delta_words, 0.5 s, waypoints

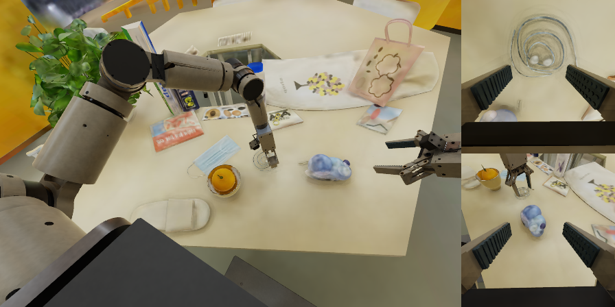R 295 463 269, -58 67 46, 62 0 78, 74. L 40 604 390, 14 99 2, -18 0 98, 75. Base. Head 32 58. Camera 624, -14 81 57, 99 17 0

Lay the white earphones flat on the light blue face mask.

R right 0 tipaway 0 open 1 L left 2 down 8 near 2 cw 1 B500500500 E499500
